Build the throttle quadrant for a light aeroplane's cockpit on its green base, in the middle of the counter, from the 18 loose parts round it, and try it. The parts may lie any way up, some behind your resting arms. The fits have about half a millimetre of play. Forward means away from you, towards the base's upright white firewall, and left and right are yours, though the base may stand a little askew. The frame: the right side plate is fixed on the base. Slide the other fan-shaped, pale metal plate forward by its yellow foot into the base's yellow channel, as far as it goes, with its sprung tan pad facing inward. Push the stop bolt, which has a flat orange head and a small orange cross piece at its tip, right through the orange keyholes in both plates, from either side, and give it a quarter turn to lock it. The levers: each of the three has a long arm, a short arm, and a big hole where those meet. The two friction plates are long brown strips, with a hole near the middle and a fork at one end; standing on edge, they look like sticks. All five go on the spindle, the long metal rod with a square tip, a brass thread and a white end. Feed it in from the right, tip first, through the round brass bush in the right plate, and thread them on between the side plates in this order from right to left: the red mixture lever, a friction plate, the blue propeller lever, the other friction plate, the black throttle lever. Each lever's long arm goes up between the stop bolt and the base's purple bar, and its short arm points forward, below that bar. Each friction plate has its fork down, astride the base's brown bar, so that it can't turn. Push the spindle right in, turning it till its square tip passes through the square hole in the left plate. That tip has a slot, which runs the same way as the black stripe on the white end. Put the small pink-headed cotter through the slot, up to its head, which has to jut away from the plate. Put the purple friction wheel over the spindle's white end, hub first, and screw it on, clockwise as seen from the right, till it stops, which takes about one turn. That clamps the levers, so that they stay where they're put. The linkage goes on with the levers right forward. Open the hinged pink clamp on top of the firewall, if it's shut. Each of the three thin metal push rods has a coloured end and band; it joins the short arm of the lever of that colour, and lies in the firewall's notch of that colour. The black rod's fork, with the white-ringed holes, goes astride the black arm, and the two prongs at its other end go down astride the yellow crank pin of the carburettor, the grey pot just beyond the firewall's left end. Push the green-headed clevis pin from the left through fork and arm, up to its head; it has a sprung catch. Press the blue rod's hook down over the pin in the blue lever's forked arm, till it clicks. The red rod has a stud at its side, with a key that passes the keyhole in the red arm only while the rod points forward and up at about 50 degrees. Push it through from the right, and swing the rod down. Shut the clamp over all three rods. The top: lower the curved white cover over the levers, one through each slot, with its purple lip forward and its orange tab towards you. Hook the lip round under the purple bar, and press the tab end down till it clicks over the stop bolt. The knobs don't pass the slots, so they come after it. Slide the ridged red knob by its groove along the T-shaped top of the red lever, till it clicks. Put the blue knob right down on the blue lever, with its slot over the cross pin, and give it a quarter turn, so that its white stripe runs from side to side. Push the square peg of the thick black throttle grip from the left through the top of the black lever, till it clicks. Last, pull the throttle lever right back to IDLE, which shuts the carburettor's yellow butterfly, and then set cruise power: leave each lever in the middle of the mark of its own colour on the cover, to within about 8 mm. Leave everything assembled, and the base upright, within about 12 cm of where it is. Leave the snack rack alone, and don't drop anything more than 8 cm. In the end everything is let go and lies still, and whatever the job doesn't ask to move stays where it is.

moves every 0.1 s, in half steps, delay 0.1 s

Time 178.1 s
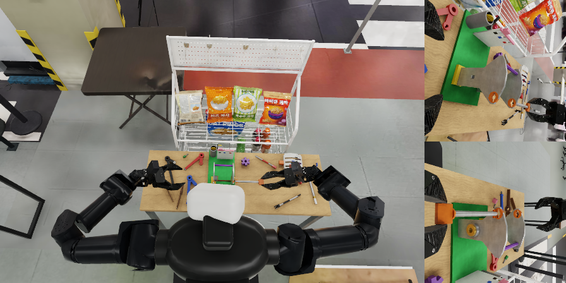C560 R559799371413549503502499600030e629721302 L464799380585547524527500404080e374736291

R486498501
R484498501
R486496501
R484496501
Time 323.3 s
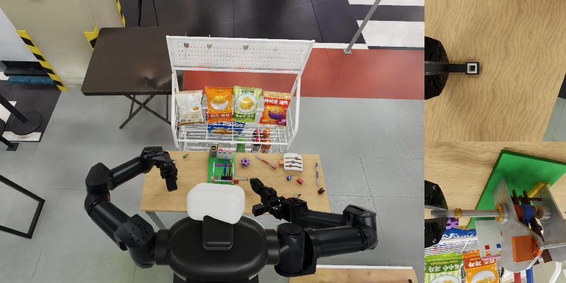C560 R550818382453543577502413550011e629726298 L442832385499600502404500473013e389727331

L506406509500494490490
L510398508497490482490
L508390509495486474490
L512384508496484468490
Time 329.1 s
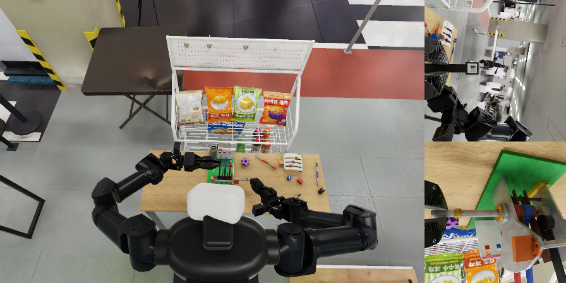C560 R550818382453543577502413550011e629726298 L507775387600500494495486401013e393745325

L500506510
L501504508
L505500505498500500490
L505500503
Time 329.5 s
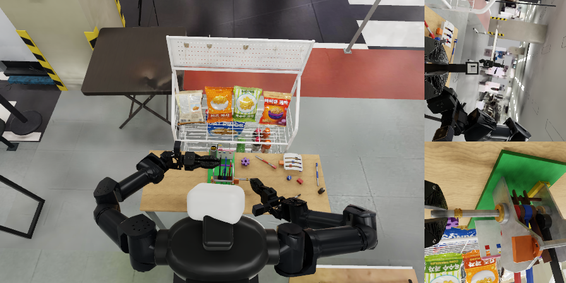C560 R550818382453543577502413550011e629726298 L507776388600500494494484401013e395746326

L505500503
L501502508496498501490
L502504510494500501490
L500506510496500499490
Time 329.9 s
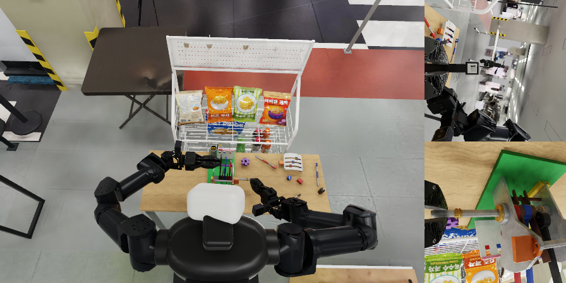C560 R550818382453543577502413550011e629726298 L508777389600500494494482402013e396746327

L498506513496500499490
L500508510494500501490
L500508512494500501490
L500504512496500499490
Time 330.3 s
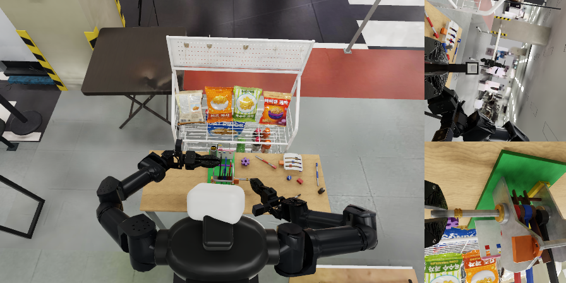C560 R550818382453543577502413550011e629726298 L508779390600500494494478403013e397747328

L500506512496498499490
L500508510494498501490
L499508508
L500506510494500501490
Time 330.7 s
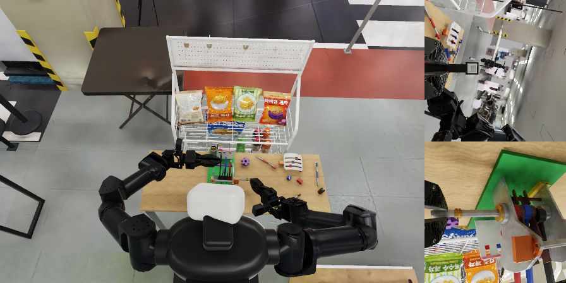C560 R550818382453543577502413550011e629726298 L508780392600500495495475403013e399747329

L500506512494500499490
L500506512
L500508512496500501490
L500508510494500501490
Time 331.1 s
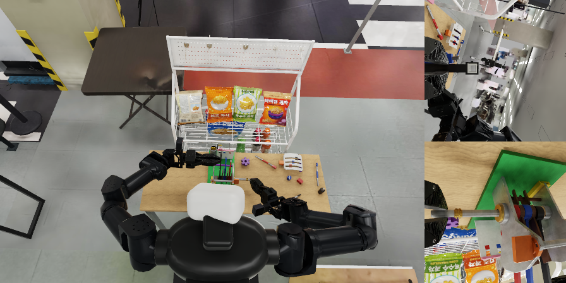C560 R550818382453543577502413550011e629726298 L508783394600500494495471404013e401748330

L500504510494500499490
L499500506
L501498504
hold
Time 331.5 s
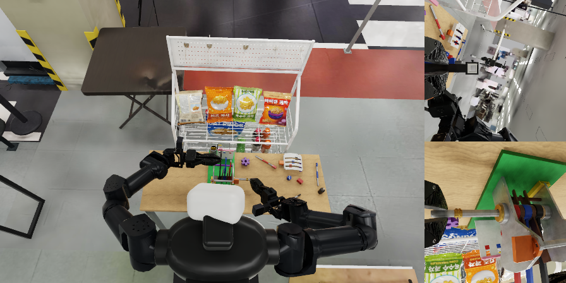C560 R550818382453543577502413550011e629726298 L508784395600499494494469405013e402748331

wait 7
L501500504
L499500506
hold
hold
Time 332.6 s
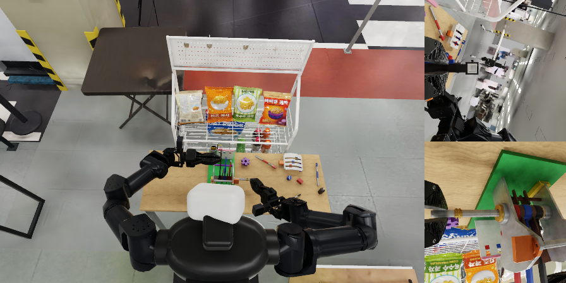C560 R550818382453543577502413550011e629726298 L508783396600499494494469405013e403748331

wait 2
R500500500516500499490
R500500500530500498490
R502502500532500498490
R502502500532500498490
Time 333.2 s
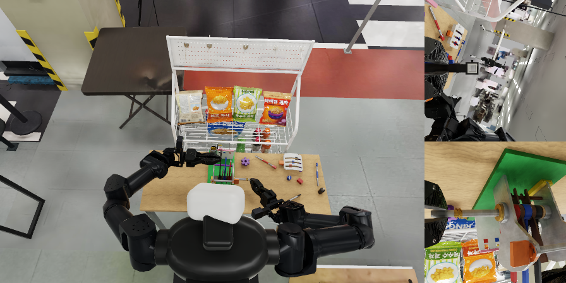C560 R550817382453532582502407537011e627730299 L508783396600499494494469405013e403748331

R502502500534500498490
R500502500534500498490
R500502500534500498490
R502502500534500498490
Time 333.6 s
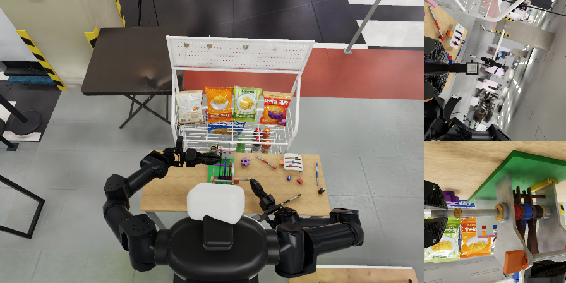C560 R549817382453510588501401512011e623738302 L508783396600499494494469405013e403748331

R502502500518500499490
hold
hold
hold
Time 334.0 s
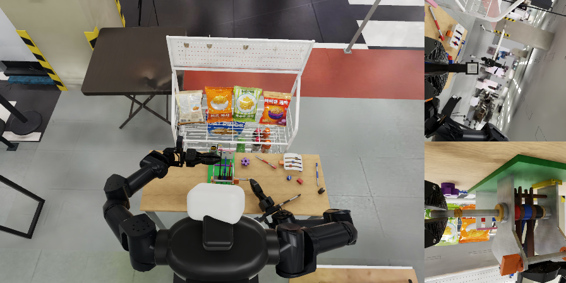C560 R549817382453500588501400501011e620744303 L508783396600499494494469405013e403748331

R494502501
R488502500
R488500500
R488500500
R484500501
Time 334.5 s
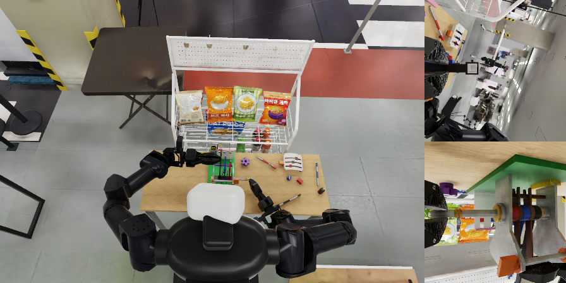C560 R548817382453501588500400501011e620744303 L508783396600499494494469405013e403748331

R484500501
R500500500
R500500500500500500490
hold
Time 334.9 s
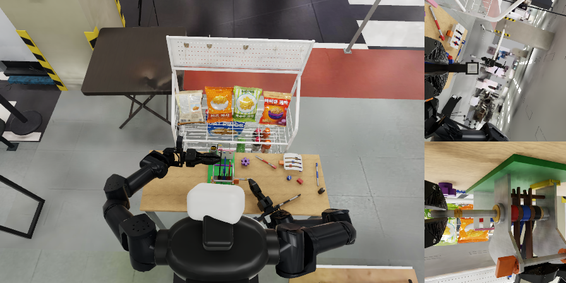C560 R548817382454501589500400501011e620745303 L508783396600499494494469405013e403748331

hold
hold
hold
R494500501
R490500500
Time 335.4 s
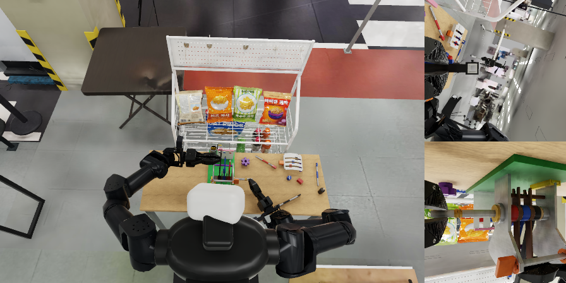C560 R548817382454500589499400500011e620745303 L508783396600499494494469405013e403748331

R488500500
R500500500
R500500500500500500490
hold
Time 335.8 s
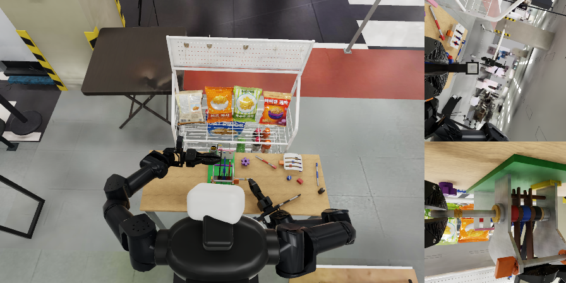C560 R548817382454500589499400500011e619745303 L508783396600499494494469405013e403748331

hold
hold
hold
R500500500 L500498498
hold
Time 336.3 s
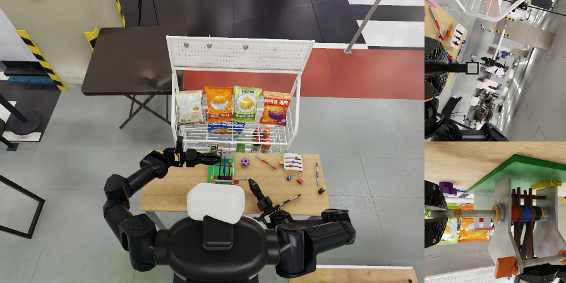C560 R548817382454500589499400500011e619745303 L508783396600499494494469405013e403748331

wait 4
R496500501
R490500500
R486500501
R500500500
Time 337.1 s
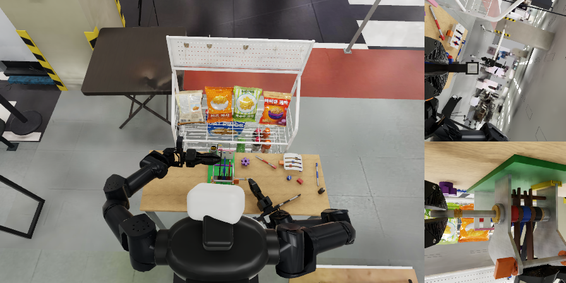C560 R547817382454500589498400500011e619745304 L508783396600499494494469405013e402748331

R500500500
hold
hold
hold
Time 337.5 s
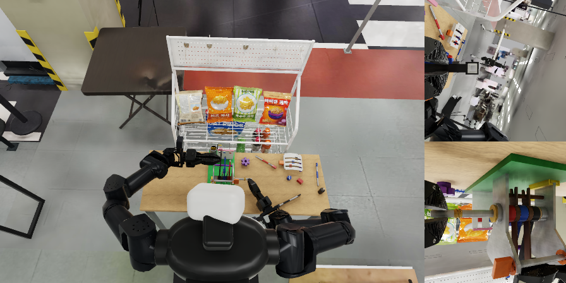C560 R547817382454500589499400500011e619745304 L508783396600499494494469405013e402748331

R494500501
R488500500
R488500500
R500500500
R500500500
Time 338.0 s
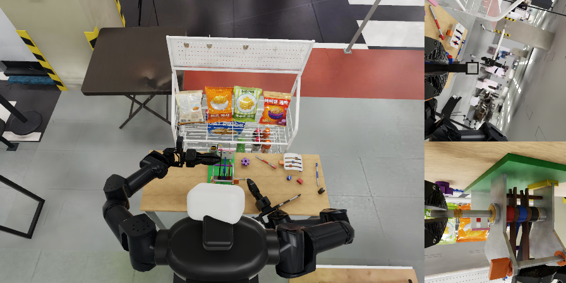C560 R545817382454500589499400500011e619746304 L508783396600499494494469405013e402748331

hold
hold
hold
R494500501
R488500500
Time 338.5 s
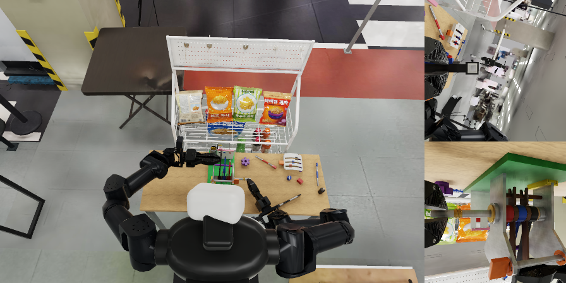C560 R545817382454500589499400500011e619746304 L508783396600499494494468405013e402748331

R486500501
R500500500
R500500500
hold
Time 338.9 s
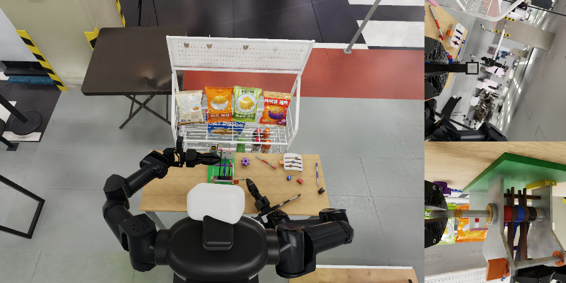C560 R544817382454500589499400500011e618746304 L508783396600499494494468405013e402748331

hold
hold
R494500501
R488500500
R500500500
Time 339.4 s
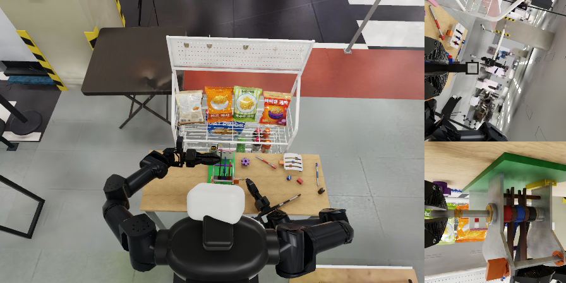C560 R544817382454500589499400500011e618746304 L508783396600499494494468405013e402748331

hold
hold
hold
hold
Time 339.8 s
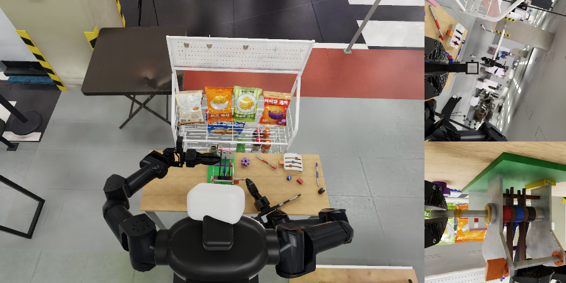C560 R544817382454500589499400500011e618747304 L508783396600499494494469405013e402748331

hold
R502500498
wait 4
R496500499
R490500500
R488500500
R484500499
R480500500
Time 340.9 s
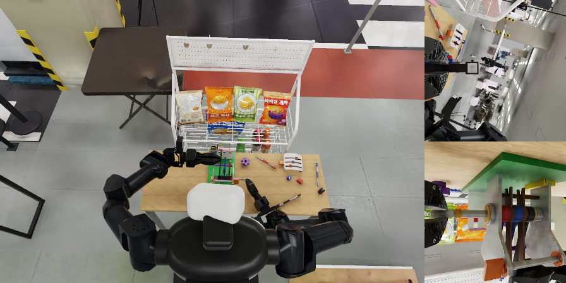C560 R544817382455500589498400500011e618747305 L508783396600499494494469405013e402748331

R500500500500500500490
R500500500
hold
hold
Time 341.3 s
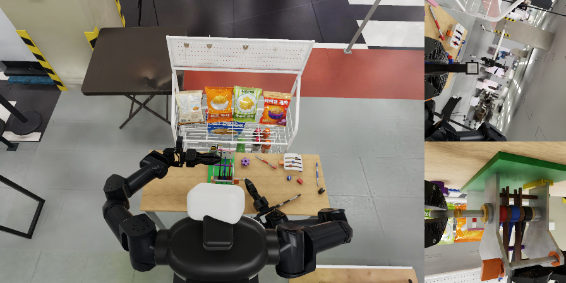C560 R543817382454500589499400500011e618747305 L508783396600499494494469405013e402748331

hold
R494502501
R488502502
R488500502
R500500500
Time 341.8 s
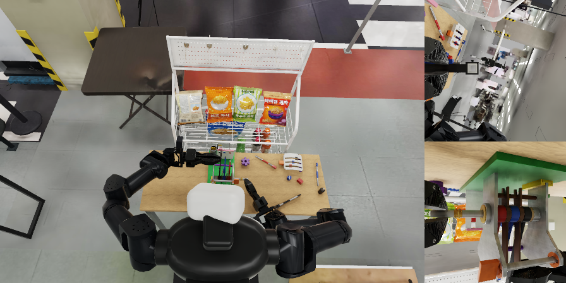C560 R542817382455500589498400499011e617748305 L508783396600499494494469405013e402748331

hold
hold
hold
hold
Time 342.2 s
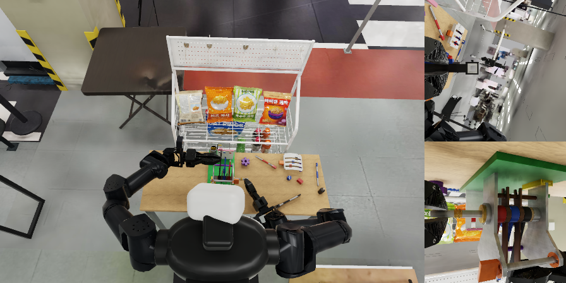C560 R542817382455500589498400499011e617748305 L508783396600499494494469405013e402748331

R492500501
R488500500
R500500500
R500500500
hold
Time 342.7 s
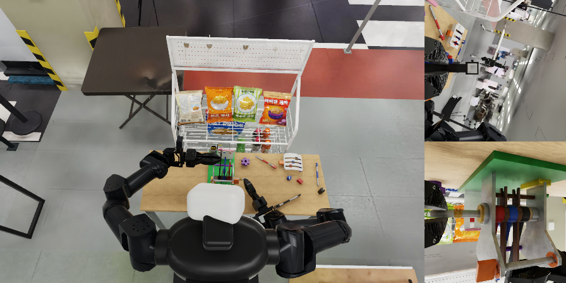C560 R541817382455500589498400500011e617748305 L508783396600499494494469405013e402748331

hold
hold
hold
hold
R502500500
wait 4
R496500499
R490500500
R488500500
R484500501
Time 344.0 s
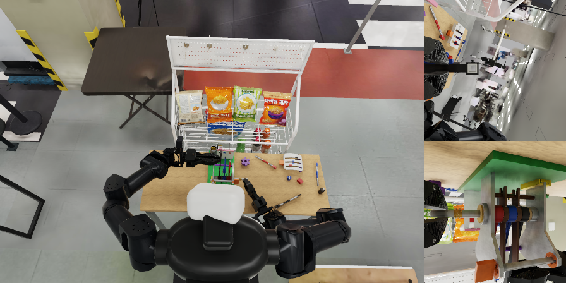C560 R541817382455500589498400499011e617748305 L508783396600499494494469405013e402748331

R482500499
R482500499
R482500501
R500500500
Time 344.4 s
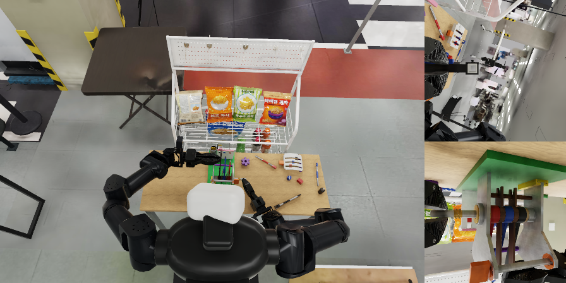C560 R538818382455500589498400499011e616749306 L508783396600499494494469405013e402748331

R500500500
hold
hold
hold
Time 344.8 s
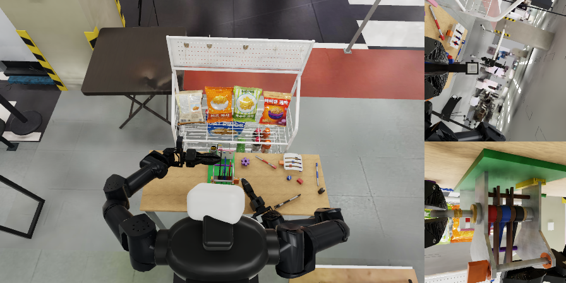C560 R538817382455500589498400499011e616750306 L508783396600499494494469405013e402748331

hold
R500500500
R502500498
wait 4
R496500499
R490500500
R490500500
R486500501
R482500499
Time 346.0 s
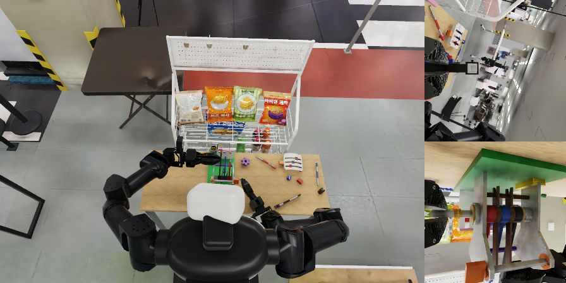C560 R537817382455500589498400499011e615750306 L508783396600499494494469405013e402748331

R484500499
R484500501
R482500499
R486500499
